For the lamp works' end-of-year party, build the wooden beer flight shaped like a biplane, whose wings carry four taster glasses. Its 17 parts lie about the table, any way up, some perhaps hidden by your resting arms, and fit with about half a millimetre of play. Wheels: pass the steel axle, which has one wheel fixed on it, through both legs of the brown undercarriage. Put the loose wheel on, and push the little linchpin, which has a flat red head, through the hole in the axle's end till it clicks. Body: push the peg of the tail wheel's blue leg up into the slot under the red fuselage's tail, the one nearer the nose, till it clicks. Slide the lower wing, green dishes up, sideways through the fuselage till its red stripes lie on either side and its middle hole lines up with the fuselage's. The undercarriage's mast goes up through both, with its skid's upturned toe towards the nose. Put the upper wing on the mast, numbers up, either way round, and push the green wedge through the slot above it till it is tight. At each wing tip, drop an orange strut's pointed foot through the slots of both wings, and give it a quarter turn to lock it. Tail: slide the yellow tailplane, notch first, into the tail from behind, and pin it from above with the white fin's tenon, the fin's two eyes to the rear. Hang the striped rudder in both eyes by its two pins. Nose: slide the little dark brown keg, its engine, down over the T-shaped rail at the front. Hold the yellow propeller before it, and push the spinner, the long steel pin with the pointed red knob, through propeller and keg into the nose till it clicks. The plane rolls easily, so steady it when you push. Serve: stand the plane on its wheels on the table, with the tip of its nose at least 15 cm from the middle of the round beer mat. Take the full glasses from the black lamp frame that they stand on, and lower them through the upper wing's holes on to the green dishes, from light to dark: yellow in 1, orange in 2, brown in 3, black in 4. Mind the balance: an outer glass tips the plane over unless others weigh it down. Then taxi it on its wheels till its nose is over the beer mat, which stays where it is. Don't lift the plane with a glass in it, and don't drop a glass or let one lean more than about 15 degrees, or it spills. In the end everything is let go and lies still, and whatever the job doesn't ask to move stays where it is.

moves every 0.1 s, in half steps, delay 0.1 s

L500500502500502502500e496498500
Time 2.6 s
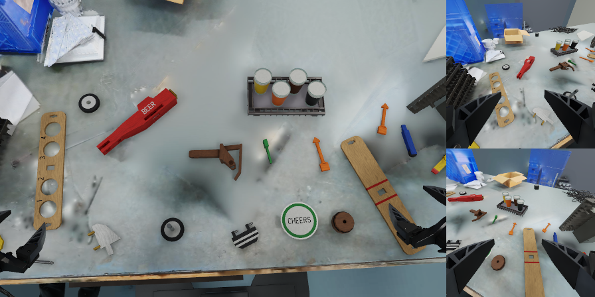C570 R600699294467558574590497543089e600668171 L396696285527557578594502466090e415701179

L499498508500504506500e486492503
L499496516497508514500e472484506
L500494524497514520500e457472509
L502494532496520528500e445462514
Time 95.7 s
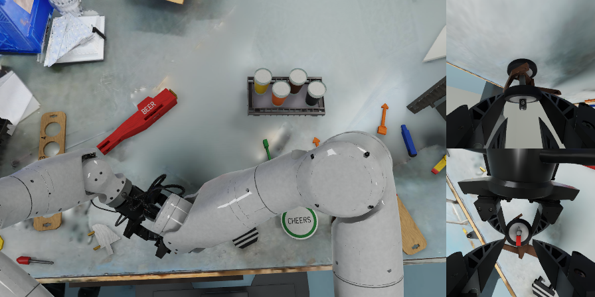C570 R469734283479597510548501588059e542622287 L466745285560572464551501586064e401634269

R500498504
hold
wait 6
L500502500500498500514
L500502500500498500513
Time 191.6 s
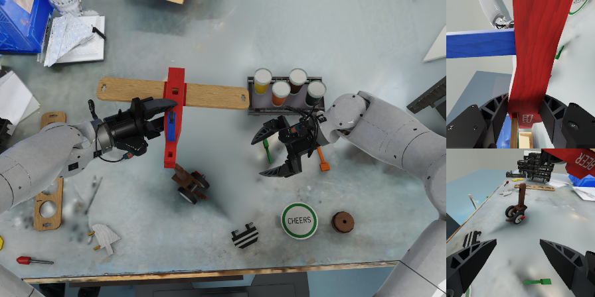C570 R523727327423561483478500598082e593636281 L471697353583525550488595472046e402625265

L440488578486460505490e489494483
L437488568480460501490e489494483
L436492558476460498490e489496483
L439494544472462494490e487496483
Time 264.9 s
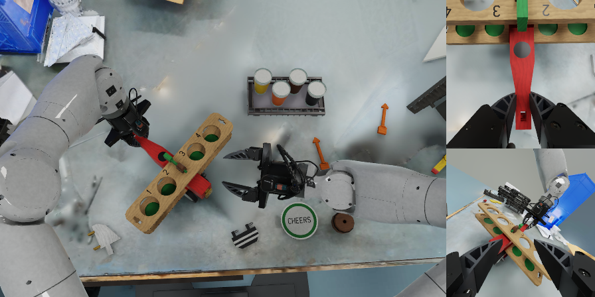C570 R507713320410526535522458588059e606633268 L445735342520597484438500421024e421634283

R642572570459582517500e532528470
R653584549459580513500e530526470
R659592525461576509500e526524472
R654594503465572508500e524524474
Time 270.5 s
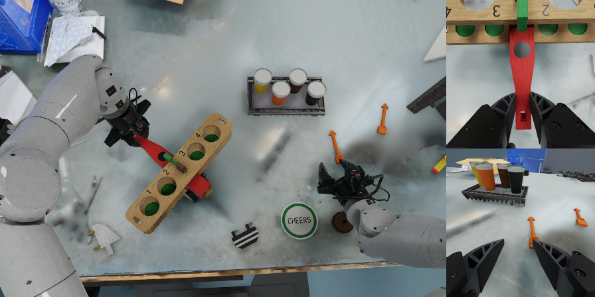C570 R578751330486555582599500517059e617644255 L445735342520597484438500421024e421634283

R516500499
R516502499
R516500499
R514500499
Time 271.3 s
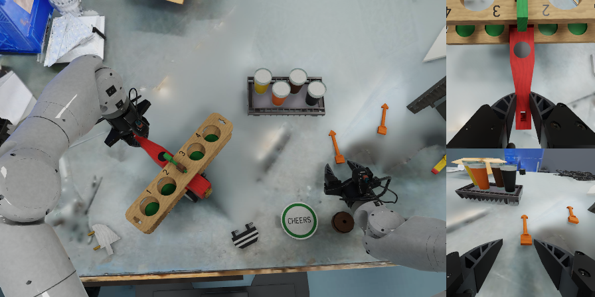C570 R582752329487556582599500516059e618644253 L445735342520597484438500421024e421634283

R510500501502502500500
R510500501
R510502499
R510500499500502500500
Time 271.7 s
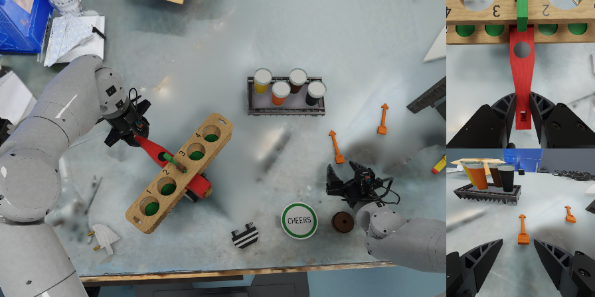C570 R583752329487555582599500515059e618644252 L445735342520597484438500421024e421634283

R510498501
R510500501
R510500501
R510500501500502500500
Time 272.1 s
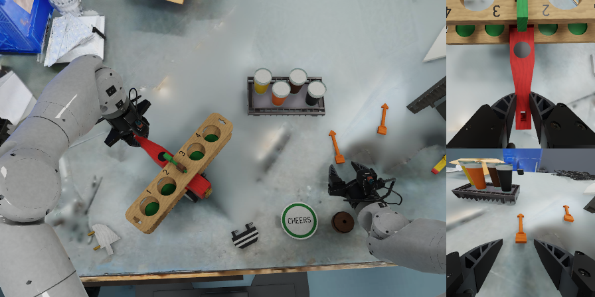C570 R585752328487555582599500515059e618644252 L445735342520597484438500421024e421634283

R510500501
R508500501
R504500500
hold
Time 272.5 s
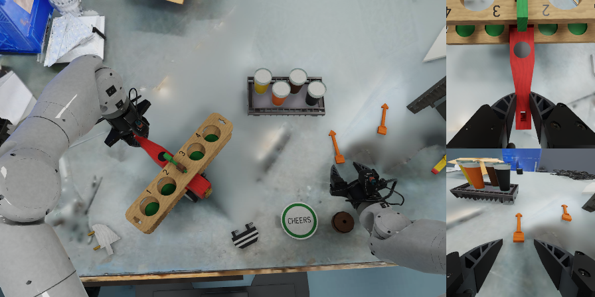C570 R586752328488555582599501514059e619644251 L445735342520597484438500421024e421634283

hold
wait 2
R502504506500502498487
R501508512500502498487
R497508516500500500492
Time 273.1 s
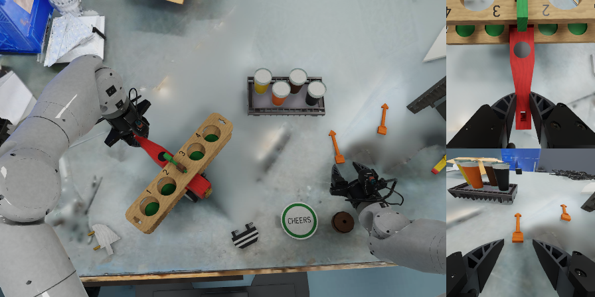C570 R586753329489555583599500513048e618645252 L445735342520597484438500421024e421634283

R499508516
R497510518
R497512520
R497508516
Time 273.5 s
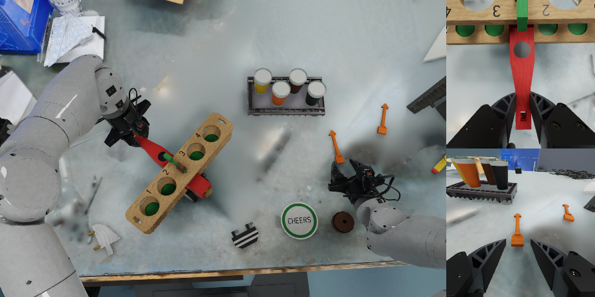C570 R586755333489555583599500513047e618647254 L445735342520597484438500421024e421634283

R497508514
R497510516
R497508518
R497504510
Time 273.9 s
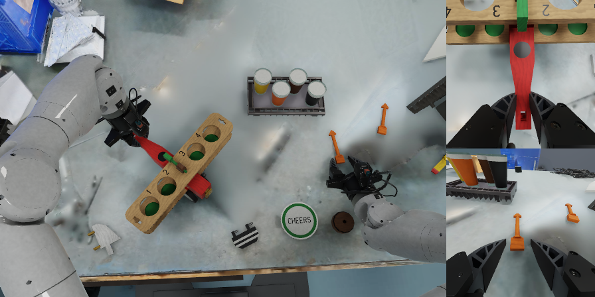C570 R586757335489556582599500513047e617648256 L445735342520597484438500421024e421634283

R498502506
R498502506
R497500508
R498502506
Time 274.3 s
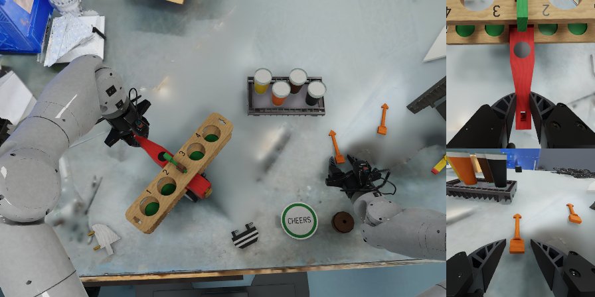C570 R585757336489556582599500513047e616649258 L445735342520597484438500421024e421634283

R498502504
hold
R498498502502500500460
R498498502502500500460
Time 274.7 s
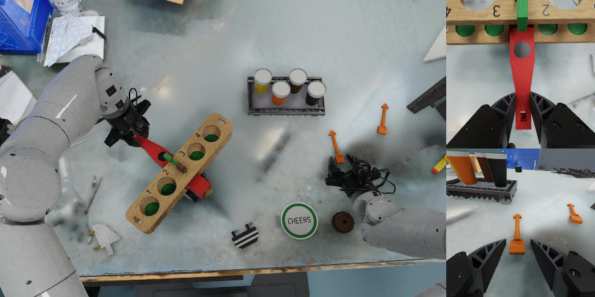C570 R585757337489555583599500513033e616649258 L445735342520597484438500421024e421634283

R498500500500500500468
R498500500500500500477
R498500500500500500477
R498500500500500500477
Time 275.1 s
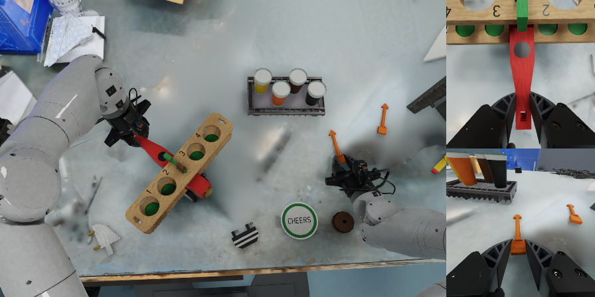C570 R585757337489555583599500513024e616649258 L445735342520597484438500421024e421634283

R498492500
R498484500
R500478500
R502478500
R502480500
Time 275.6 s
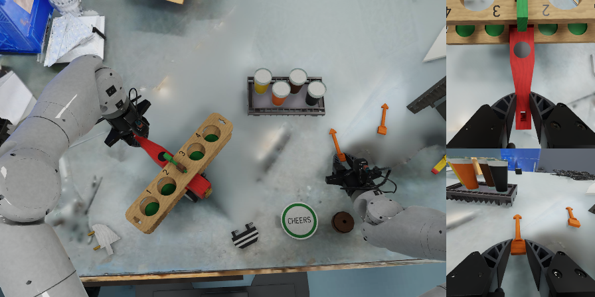C570 R585753337489555583599500513024e617647256 L445735342520597484438500421024e421634283

R500480498
R498488498
R500496498
hold
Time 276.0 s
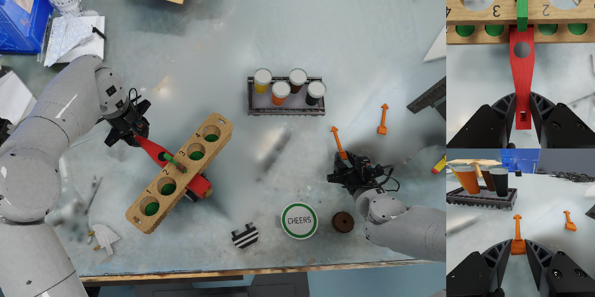C570 R585751337489555583599500513024e618645254 L445735342520597484438500421024e421634283

hold
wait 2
R487492507500492500490e498494502
R460468523506474496490e493482508
R435438538515452491490e487466513
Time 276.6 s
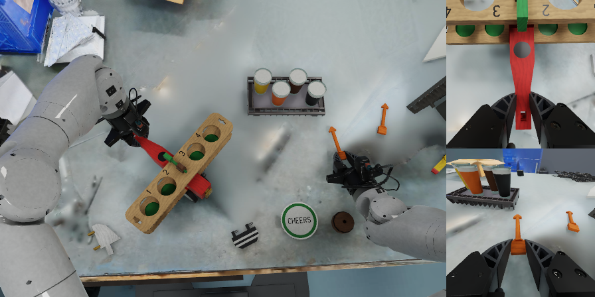C570 R581748338482554583598499521024e617643254 L445735342520597484438500421024e421634283

R419422537515436485490e483452515
R424420525514430477490e479442513
R439426508512430473490e477438508
R464444494508438470490e478442502
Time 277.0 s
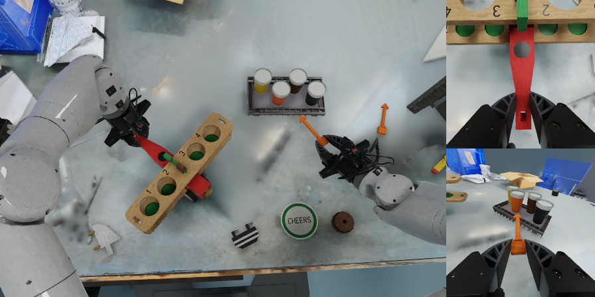C570 R564733342450551570574483565024e614634256 L445735342520597484438500421024e421634283

R487460489504454472490e482452499
R498476494501474482490e488470497
R502490500501490492490e494488500
R504498502
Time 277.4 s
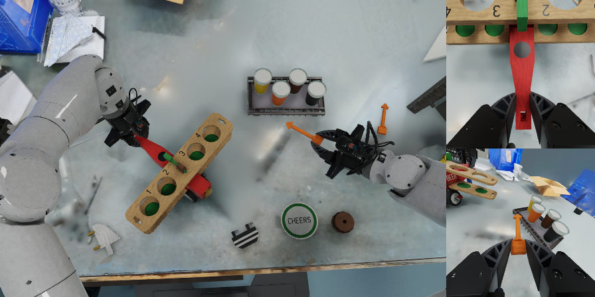C570 R562728340442557558554474580024e611627256 L445735342520597484438500421024e421634283

hold
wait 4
R494494504500496496490e496496504
R473480510501480488490e485484511
R445458518504458476490e470472522
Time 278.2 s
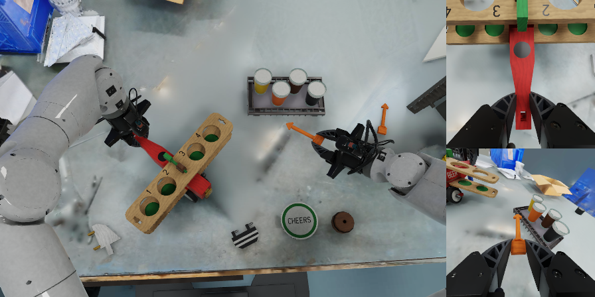C570 R560727340441561554548472583024e608624258 L445735342520597484438500421024e421634283

R426444525506444464490e456460533
R416436524505438454490e441452538
R412428524506436446490e429450539
R412422522506438442490e423452537
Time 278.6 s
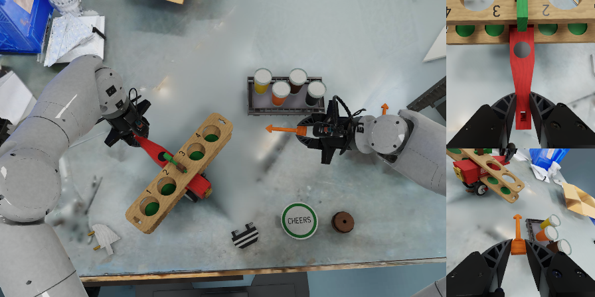C570 R546715344446579530498463593024e598616264 L445735342520597484438500421024e421634283

R417420518506446442490e420456533
R421422515508456448490e422462529
R427430511509464457490e432470521
R439446506508474468490e447480516
